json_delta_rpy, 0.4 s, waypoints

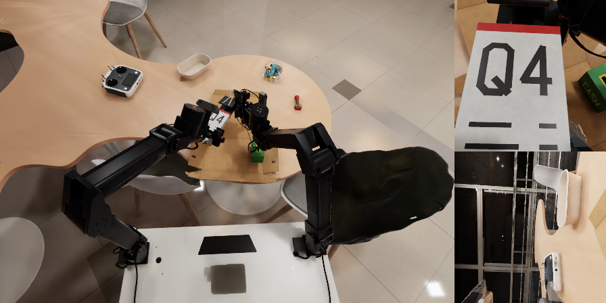R 540 -55 183, 92 39 -3, -3 -1 -100, 42. L 373 46 195, 63 -38 -67, -51 -86 0, 70. Camera -145 12 875, 53 -3 -85, -5 -100 1

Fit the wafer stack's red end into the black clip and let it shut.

{"right": {"position": {"x": -11.2, "y": 5.0, "z": 2.7}, "rotation": {"roll": 0.7, "pitch": -0.9, "yaw": 0.3}, "grip": 0.36}, "left": {"grip": 0.67}}
